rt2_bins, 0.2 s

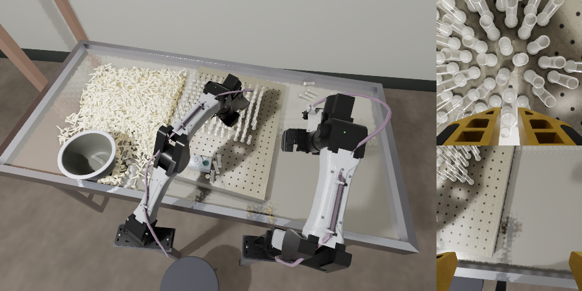R 272 -272 351, 45 0 -89, 1 -100 1, 94. L 478 -47 155, 25 -25 -94, -74 -67 -1, 12. Camera -103 -25 958, 49 2 -87, 8 -100 2

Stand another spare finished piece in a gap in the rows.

0 128 128 128 128 128 128 0 128 128 123 129 130 128 234
